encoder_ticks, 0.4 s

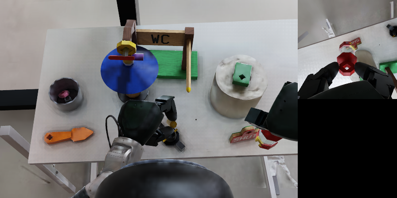R joints -53 -116 66 -26 -29 -28 -25, 227 -204 201, 25 -7 -97, 28 96 0, 28, tips -14 68 131, -15 104 129, -50 44 61. L joints -12 19 -45 -20 52 35 3, 275 -16 99, 11 -70 -70, 85 -31 44, 13, tips 24 76 119, 28 95 124, 53 42 46. Camera -8 5 766, 46 3 -89, 1 -100 -3
1449,724,2803,1757,1713,1727,1761,28,-14,68,131,-15,104,129,-50,44,61,1908,2261,1534,1822,2634,2442,2077,13,24,76,119,28,95,124,53,42,46

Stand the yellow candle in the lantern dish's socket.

1449,724,2803,1757,1713,1727,1761,0,-14,68,131,-15,105,129,-50,44,61,1983,2211,1619,1875,2484,2390,2142,0,24,76,119,28,96,125,53,42,46
